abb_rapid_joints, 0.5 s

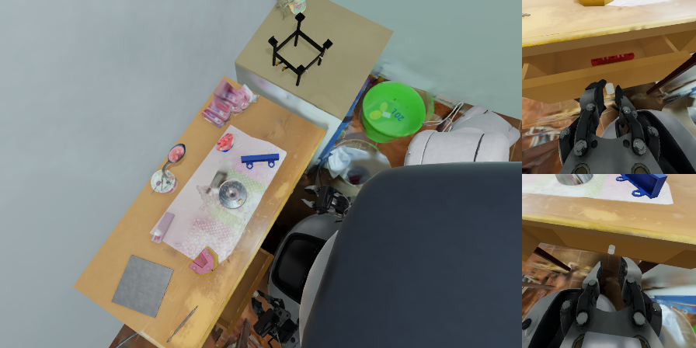R joints -121 -43 40 -102 -43 41 -46, 158 -208 56, 92 10 -38, 11 -99 0, 29. L joints 96 -46 -12 -94 38 44 47, 164 149 39, 88 -28 -38, -30 -95 0, 15. Camera 228 -7 972, 10 -22 -97, -90 -43 0
T_ROB_R: MoveAbsJ [-120.8,-42.8,39.5,-102.3,-43.0,40.9,-45.9], vmax, fine, tool0;
T_ROB_R: g_MoveTo 28.5;
T_ROB_L: MoveAbsJ [95.8,-46.3,-11.6,-93.6,38.3,43.7,47.2], vmax, fine, tool0;
T_ROB_L: g_MoveTo 14.7;

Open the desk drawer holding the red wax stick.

T_ROB_R: g_MoveTo 29.6;
T_ROB_L: MoveAbsJ [104.2,-47.0,-13.4,-90.9,40.3,43.5,53.6], vmax, fine, tool0;
T_ROB_L: g_MoveTo 0.0;
